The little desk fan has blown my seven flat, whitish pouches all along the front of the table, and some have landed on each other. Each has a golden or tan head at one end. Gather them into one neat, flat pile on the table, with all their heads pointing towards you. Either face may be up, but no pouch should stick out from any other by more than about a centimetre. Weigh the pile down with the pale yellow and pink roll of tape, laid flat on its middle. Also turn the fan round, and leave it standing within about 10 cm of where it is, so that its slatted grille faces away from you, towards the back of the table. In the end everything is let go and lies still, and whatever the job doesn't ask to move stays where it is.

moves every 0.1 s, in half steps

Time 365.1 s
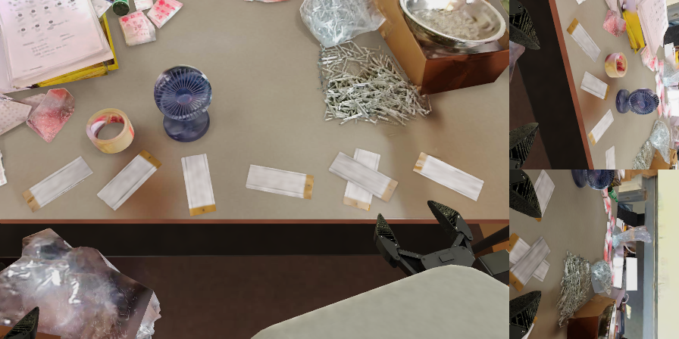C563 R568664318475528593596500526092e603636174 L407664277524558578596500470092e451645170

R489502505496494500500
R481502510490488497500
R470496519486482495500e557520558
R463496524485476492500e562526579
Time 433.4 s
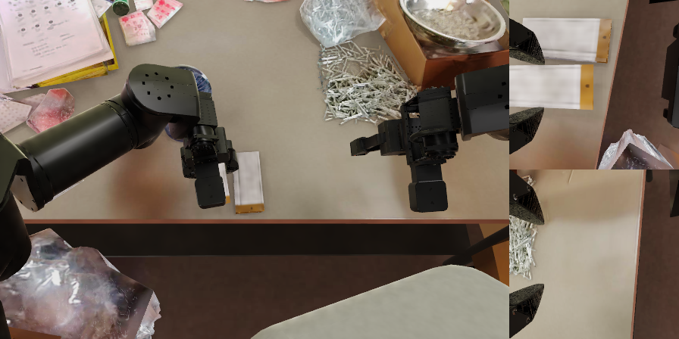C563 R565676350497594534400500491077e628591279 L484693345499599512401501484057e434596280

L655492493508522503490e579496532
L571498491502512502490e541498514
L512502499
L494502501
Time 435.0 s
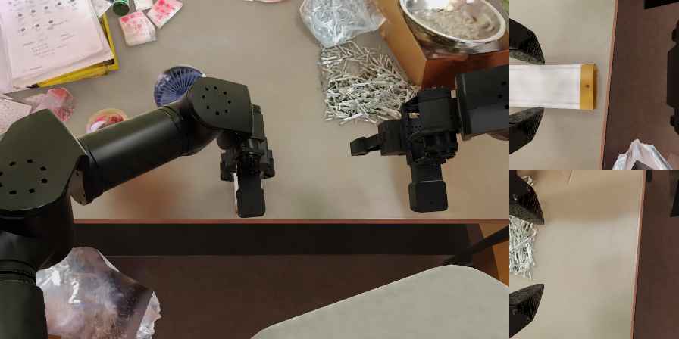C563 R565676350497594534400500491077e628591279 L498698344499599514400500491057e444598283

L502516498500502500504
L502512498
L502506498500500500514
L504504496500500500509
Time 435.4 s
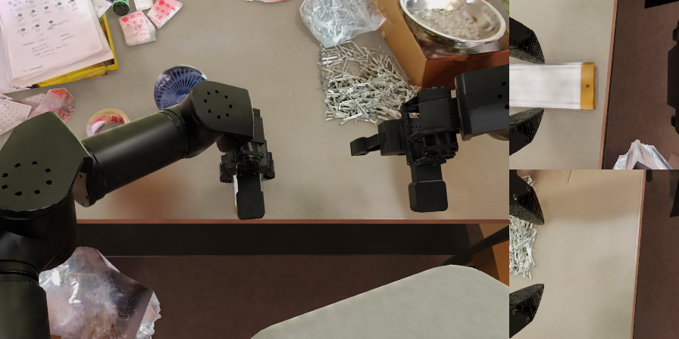C563 R565676350497594534400500491077e628591279 L498700344499599514400500491062e444599283

L504500498500500500518
L502500496498502500513
L502490498498502500509
L504480500
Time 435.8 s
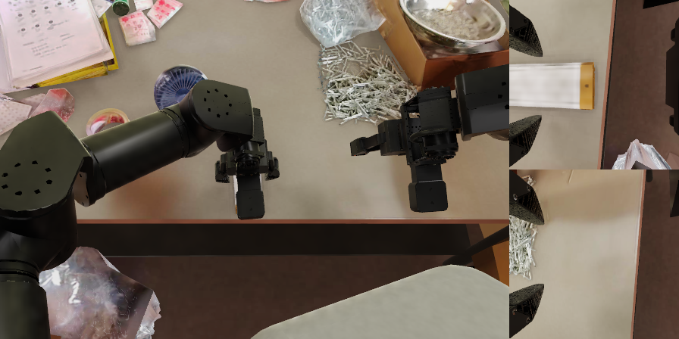C563 R565676350497594534400500491077e628591279 L498699344499599513400500492077e444598283

L502474500
L500474500
L500474500
L502472500
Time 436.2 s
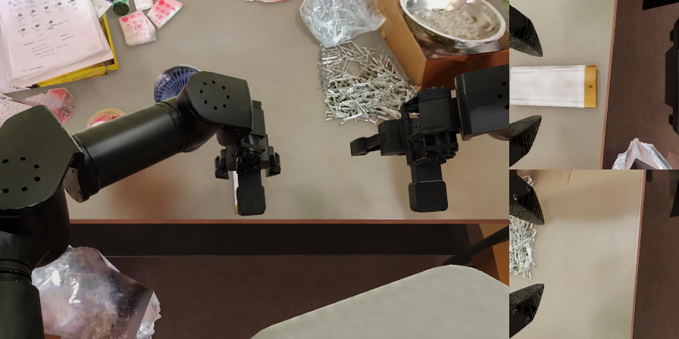C563 R565676350497594534400500491077e628591279 L498694343499599513400500492077e443596283

L500482500
L500494502
hold
hold
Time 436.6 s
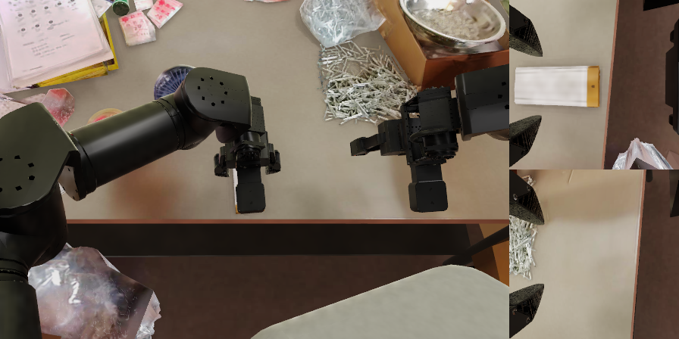C563 R565676350497594534400500491077e628591279 L498692344499599514400500492077e442595283

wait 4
L484498502500492500500e488496497
L437496512498472498500e463488488
L369492521496448498500e430476477
L311488521494426495500e405466460
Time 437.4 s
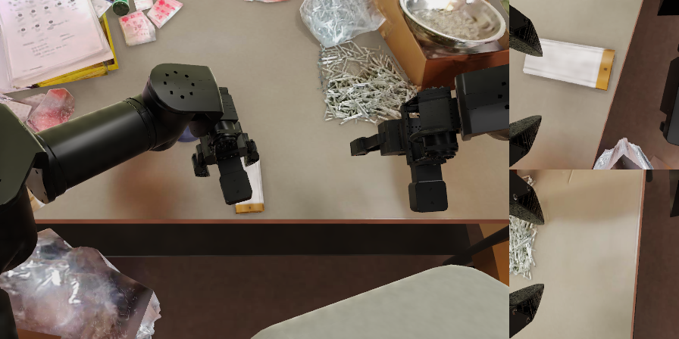C563 R565676350497594534400500491077e628591279 L482691346499599511406503465077e433592280

L278486506492412495500e393460445
L264488484490406495500e394462433
L275492457489406493500e401468426
L303498440489414493500e415476425
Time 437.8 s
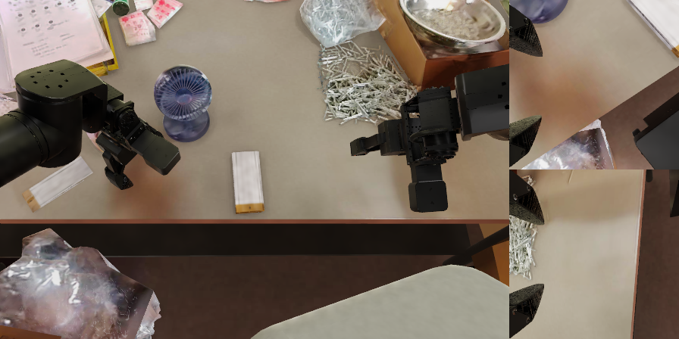C563 R565676350497594534400500491077e628591279 L438689342501600503449503414077e414586268

L349502439490434495500e438484436
L412502455494460495500e464490458
L466502480496484498500e486496482
L492500495
